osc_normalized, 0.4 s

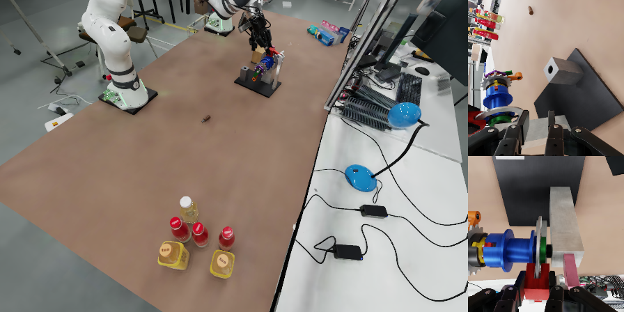R 556 1 225, 62 -6 -78, 8 100 -1, 31. L 436 93 167, 37 -74 -56, -45 38 -81, 27. Camera 834 -1081 767, -20 53 -83, 89 44 6

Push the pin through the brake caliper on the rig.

[0.000, 0.000, 0.000, 0.000, 0.000, 0.000, 0.98, 0.001, -0.001, -0.003, 0.003, -0.001, -0.005, 0.42]
